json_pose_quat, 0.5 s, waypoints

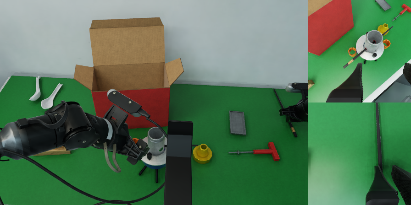R 475 -432 32, 45 2 -89, 5 -100 0, 24. L 217 82 209, 48 -38 -79, -62 -78 0, 74. Camera -196 11 752, 71 3 -70, 5 -100 0
{"right": {"position": [0.475, -0.432, 0.032], "rotation": [0.005, -0.972, -0.027, -0.232], "gripper": 0.024}, "left": {"position": [0.217, 0.082, 0.209], "rotation": [0.108, 0.893, -0.313, 0.306], "gripper": 0.074}}

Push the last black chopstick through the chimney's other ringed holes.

{"right": {"position": [0.488, -0.430, 0.014], "rotation": [0.007, -0.971, -0.035, -0.234], "gripper": 0.023}, "left": {"position": [0.216, 0.082, 0.209], "rotation": [0.110, 0.893, -0.311, 0.306], "gripper": 0.075}}
